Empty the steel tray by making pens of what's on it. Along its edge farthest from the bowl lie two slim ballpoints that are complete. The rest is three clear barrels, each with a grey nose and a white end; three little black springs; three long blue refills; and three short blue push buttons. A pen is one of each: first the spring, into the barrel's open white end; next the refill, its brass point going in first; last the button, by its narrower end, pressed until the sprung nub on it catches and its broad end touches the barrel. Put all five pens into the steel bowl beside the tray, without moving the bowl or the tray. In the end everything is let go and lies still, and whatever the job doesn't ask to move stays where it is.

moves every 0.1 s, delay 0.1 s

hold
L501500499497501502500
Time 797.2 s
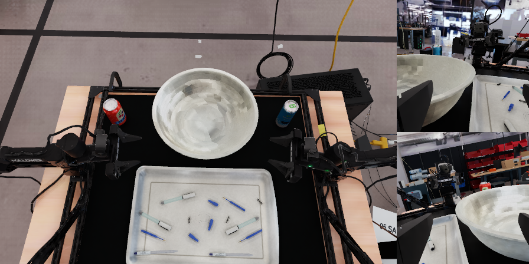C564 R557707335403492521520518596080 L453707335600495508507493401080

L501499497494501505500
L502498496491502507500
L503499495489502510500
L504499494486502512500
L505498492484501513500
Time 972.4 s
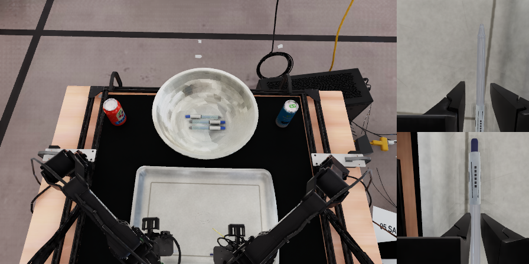C564 R526750258479598503501498600008 L467747261524597501503501400021

L492504495
hold
hold
hold
hold
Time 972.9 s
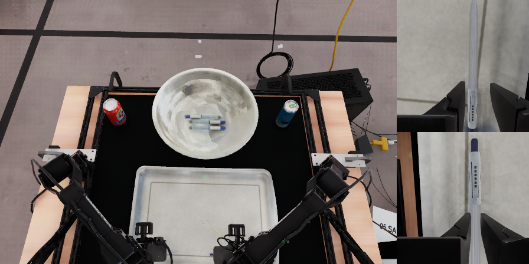C564 R526750258479598503501498600008 L463749259524597503503502400021

hold
R496497505
R489489520
R479477540500500499492
R473465560
R474458576
R479454586
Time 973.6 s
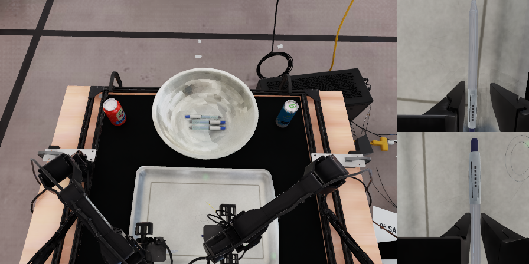C564 R518740276480598502501498600008 L463749259524597503503502400021

R487453590
R497453589
R505457581
R512464569
R512473551
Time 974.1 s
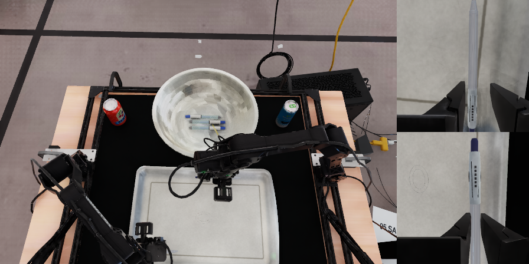C564 R515717318480598501501500600008 L463749259524597503503502400021

R509484530500499501492
R504493512
R501499502
R500501500
hold
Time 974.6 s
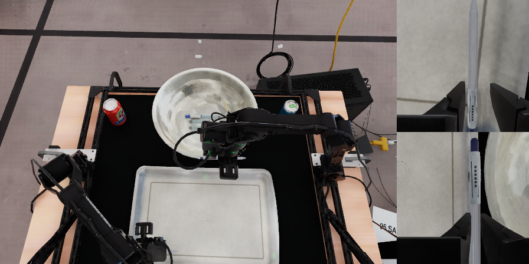C564 R518711329479598500500500600008 L463749259524597503503502400021

hold
hold
hold
R495504507
R482515528500501499492
R468531558
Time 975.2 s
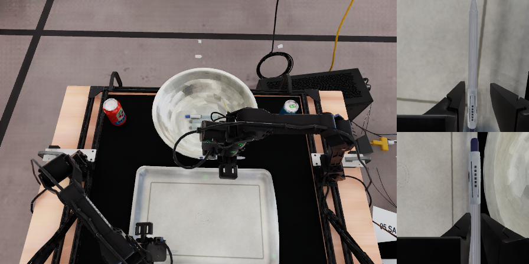C564 R516712331479598500500501600008 L463749259524597503503502400021

R462547588
R469558607
R482564614500501500492
R497563608
R507553590
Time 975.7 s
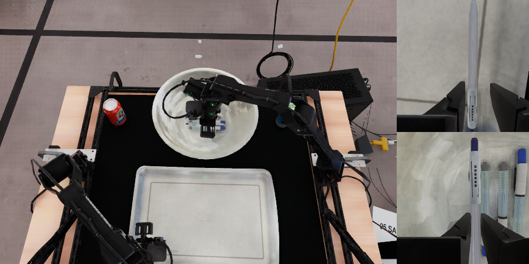C564 R505739377480598498502502600008 L463749259524597503503502400021

R509534556
R504514521
R500503503
hold
hold
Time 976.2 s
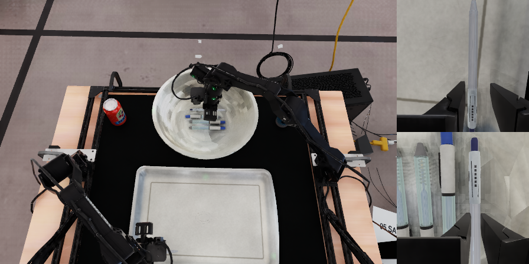C564 R508751396479598498502503600008 L463749259524597503503502400021

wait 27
R499505500 L503505502500498500500
R499511500 L507509503
R498511499 L506510503500498500500
R499506500 L503508502
L500509500
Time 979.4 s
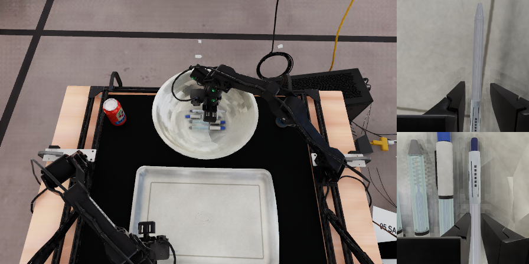C564 R507754396479598498502503600008 L465751260524597504505502400021

R500500500500501501514 L500511500
R500500500500501501510 L500511500
R500496500500500500507 L500506500
R500491500 L500502500
R500490501
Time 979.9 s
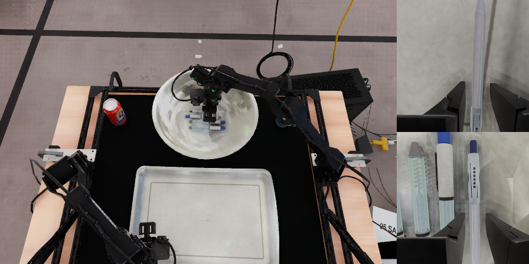C564 R507753396479598498503503600018 L465755260524597503505502400021

R500492500
R500492500
R500493500
R500496501
L500501500501500501479
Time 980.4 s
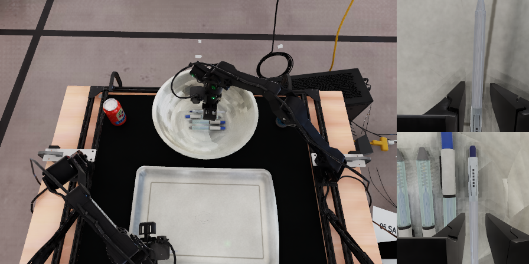C564 R507750396479598498502503600018 L465755260524597503505502400021

L500501500500500501479
L500501501500500500489
L500501501500500500492
L500501501500500500492
L499501501501500500492
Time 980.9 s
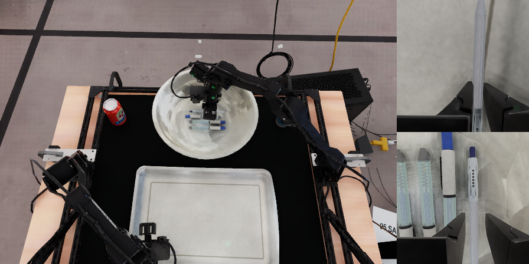C564 R507749396479598498503503600018 L465755259524597503505502400008

L500499500
L500496500
L500495500
L500494500
L501493499
L502493498
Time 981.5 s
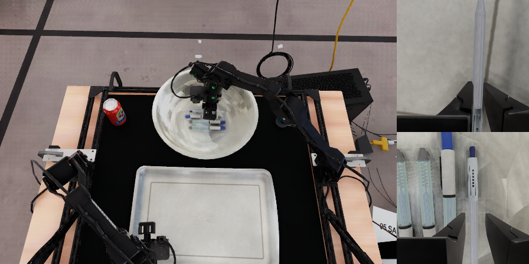C564 R507749396479598498503503600018 L465754260523597505505504400008

L501493498
L501493499
L502492498
L502492498
L502492498
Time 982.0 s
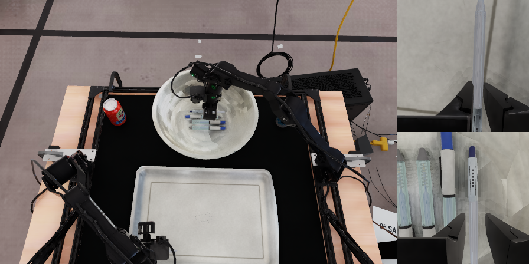C564 R507749396479598498503503600018 L465752260523597505505504400008

L501493498
L501494499
L501496498
L501497499
L501497499
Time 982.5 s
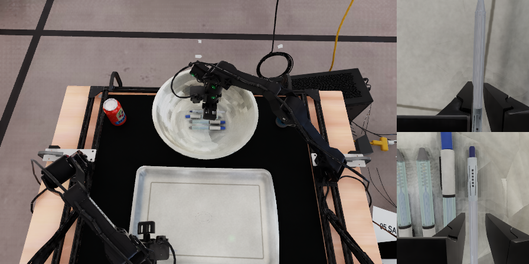C564 R507749396479598498503503600018 L465751260523597505505504400008

L501498499
L501498499
L501498499
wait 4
R502496498
R506485493
R513471486
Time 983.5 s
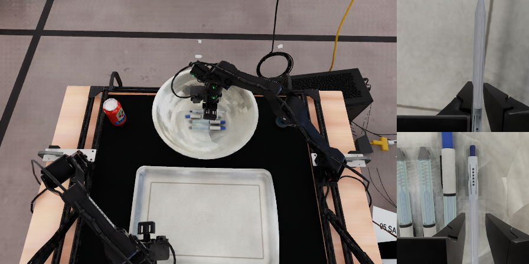C564 R508748396479598497503503600018 L465750260524597504505503400008

R521458479
R528451473
R535448468
R541449465
R545453463
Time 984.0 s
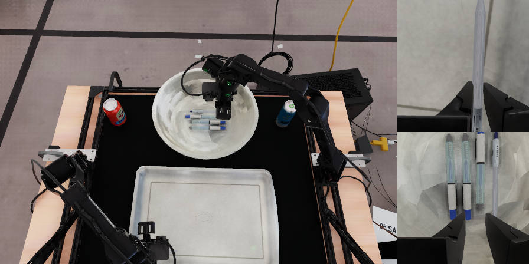C564 R520726384479598498502503600018 L465750260524597504505503400008

R546460464
R545468467
R540475471
R531483478
R518491487
